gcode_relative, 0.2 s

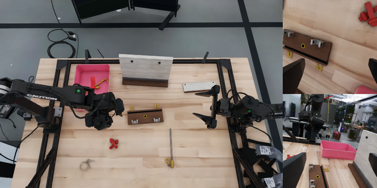R 26 -218 211, 17 98 6, 97 -18 18, 80. L -12 143 137, -6 -41 -91, -29 88 -38, 80. Camera -305 10 1041, 41 0 -91, 0 -100 -1

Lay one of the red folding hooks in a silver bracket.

T2 G91 G1 X-14.7 Y-6.0 Z-12.2 A8.2 B-1.3 C-12.6 S79.8
